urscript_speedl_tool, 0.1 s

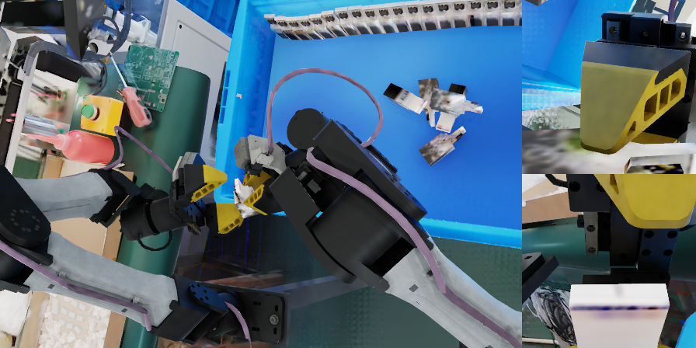R -378 668 71, -93 5 -37, -33 34 88, 23. L -410 660 71, 93 26 27, 13 -89 43, 94. Camera 882, -47 87 14, 88 47 0

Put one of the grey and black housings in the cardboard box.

speedl(in_tool([0.000, 0.000, 0.000, 0.00, 0.00, 0.00]), a=5) # right
rq_move(227) # right
speedl(in_tool([-0.011, -0.002, 0.030, 0.02, -0.03, 0.08]), a=5) # left
rq_move(0) # left
